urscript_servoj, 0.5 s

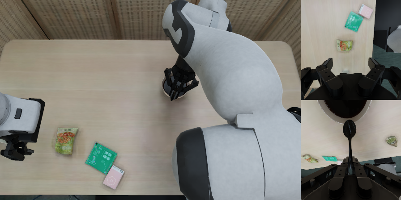R joints 18 32 -19 -97 26 87 -32, 505 -153 162, -59 31 -75, -41 -91 -5, 7. L joints 0 -41 -1 -155 1 113 46, 326 253 299, -1 2 -100, -100 3 1, 85. Camera 199 -63 888, 36 0 -93, 0 -100 0
servoj([0.3088, 0.5515, -0.3319, -1.6867, 0.4591, 1.5175, -0.5607]) # right
rq_move(235) # right
servoj([-0.0006, -0.7114, -0.0109, -2.6988, 0.0192, 1.9773, 0.8014]) # left
rq_move(0) # left

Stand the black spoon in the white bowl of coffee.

servoj([0.2263, 0.7565, -0.3094, -1.3972, 0.5229, 1.3433, -0.4669]) # right
rq_move(255) # right
